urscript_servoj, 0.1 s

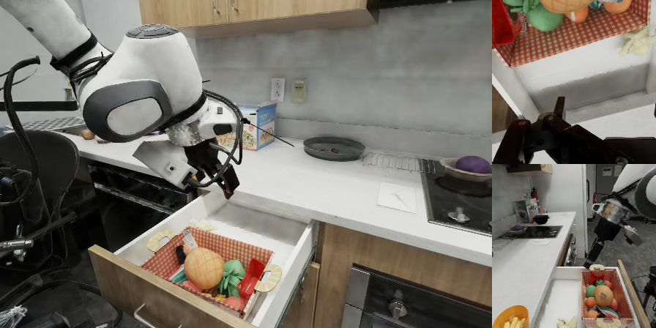R joints 23 -12 -11 -157 26 170 -18, 485 92 290, 40 21 -89, -12 98 17, 89. Camera 173 -346 551, 64 68 -36, 73 -69 -1
servoj([0.3969, -0.2172, -0.1959, -2.7371, 0.4480, 2.9596, -0.3055])
rq_move(0)

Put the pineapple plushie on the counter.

servoj([0.3754, -0.2135, -0.1745, -2.7410, 0.4275, 2.9609, -0.2522])
